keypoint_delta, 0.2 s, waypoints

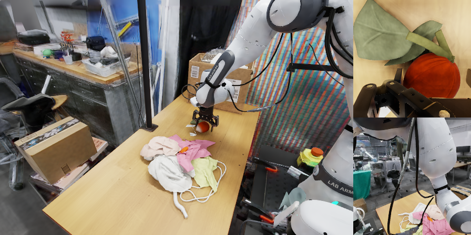R 179 593 791, 3 100 -1, 86 -4 -51, 88. Camera 609, 2 55 84, 100 -3 0

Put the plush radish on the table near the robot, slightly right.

R498500501492496505490504502
